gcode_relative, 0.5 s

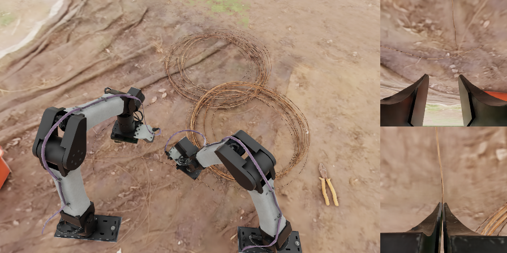R 258 -32 221, 17 25 -95, 89 -46 4, 2. L 340 275 371, 0 14 -99, -100 8 1, 42. Camera -102 -26 1157, 55 2 -84, 7 -100 3

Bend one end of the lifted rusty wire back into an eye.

T1 G91 G1 X-0.1 Y0.8 Z0.0 A0.2 B-0.2 C0.0 S0.0
T2 G91 G1 X0.0 Y0.0 Z0.0 A0.0 B0.0 C0.0 S40.4
